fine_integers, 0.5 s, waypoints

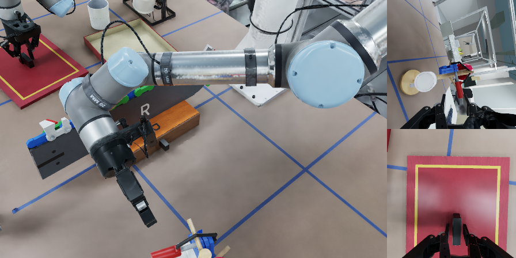R 639 -538 36, 1 0 -100, 100 9 1, 36. L 745 339 258, 11 95 -28, 25 24 94, 44. Camera 936 621 904, -47 -46 -75, -75 66 7
63905,-53776,3605,21156,23151,88,3567,74499,33932,25827,-4155,-24215,-18454,4417

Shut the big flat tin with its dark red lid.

63909,-53772,3448,21044,23228,-73,0,74480,33963,25788,-4105,-24213,-18453,4411
